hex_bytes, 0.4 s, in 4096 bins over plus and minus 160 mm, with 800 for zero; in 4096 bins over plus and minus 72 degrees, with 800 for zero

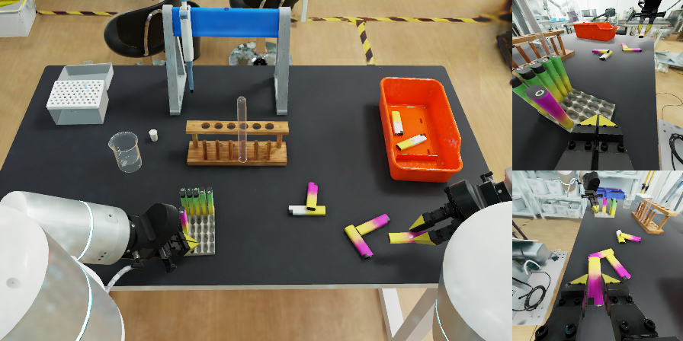R 336 797 487, -75 66 -5, -5 1 100, 21. L -124 839 481, 63 71 32, 44 1 -90, 0. Camera 859, 1 78 63, 100 -1 0

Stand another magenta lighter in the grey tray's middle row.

80C7FF7ED7FD7FD7FEDD1800800800800800800FFF
